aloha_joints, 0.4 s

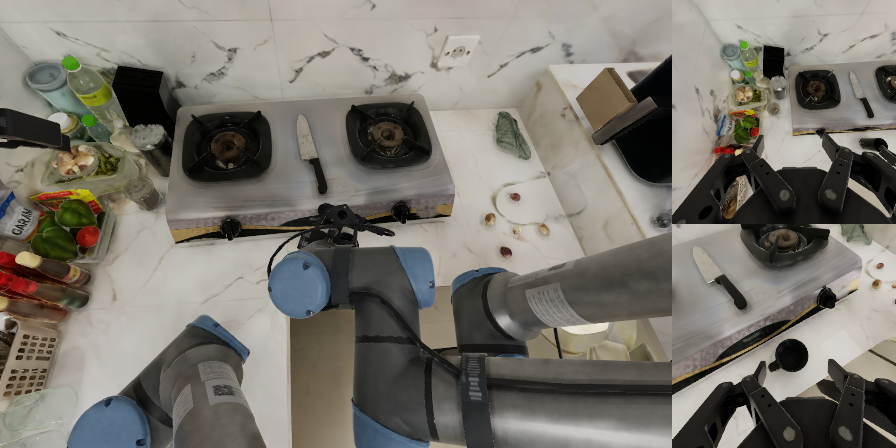R joints -8 -76 -134 -75 60 113, 300 -67 144, 46 -28 -84, -47 -88 4, 87. L joints -46 -53 -111 -85 71 41, 370 360 422, 47 0 -88, -1 -100 -1, 88. Camera 75 -1 754, 42 -8 -91, -9 -99 5
[-0.800, -0.923, -1.941, -1.480, 1.240, 0.709, 1.00, -0.140, -1.326, -2.334, -1.300, 1.046, 1.964, 0.99]

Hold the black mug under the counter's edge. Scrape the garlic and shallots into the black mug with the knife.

[-0.800, -0.923, -1.941, -1.480, 1.240, 0.709, 1.00, -0.051, -1.362, -2.362, -1.296, 1.020, 2.105, 1.00]
